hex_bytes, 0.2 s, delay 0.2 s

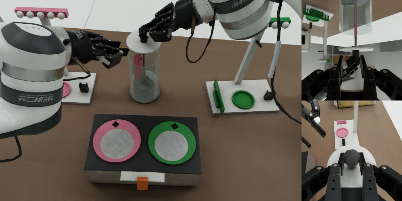R -9 466 579, -81 57 14, 18 0 98, 30. L -75 466 512, 66 50 56, -64 0 76, 35. Camera 733, 1 81 59, 100 -1 0

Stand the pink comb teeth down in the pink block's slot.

8E1807761800800800FFD8008008008008008009C6
